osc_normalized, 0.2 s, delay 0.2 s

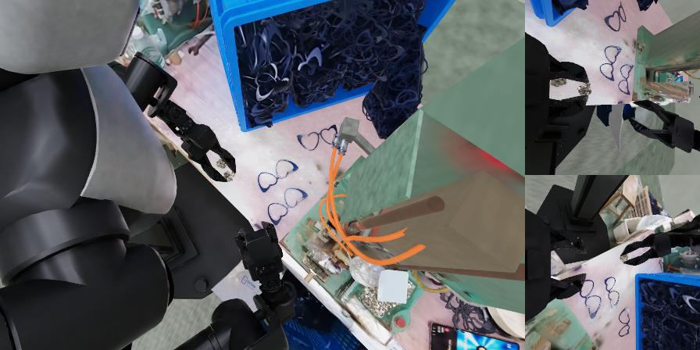R 171 -190 71, 14 67 -73, 98 -21 0, 50. L 187 -16 50, 22 -65 -73, -94 -34 1, 30. Camera 156 -266 858, 14 24 -96, 86 -51 0

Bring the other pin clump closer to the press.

[0.000, 0.000, 0.000, 0.000, 0.000, 0.000, -0.09, 0.000, -0.100, -0.090, -0.006, 0.007, -0.073, 1.00]
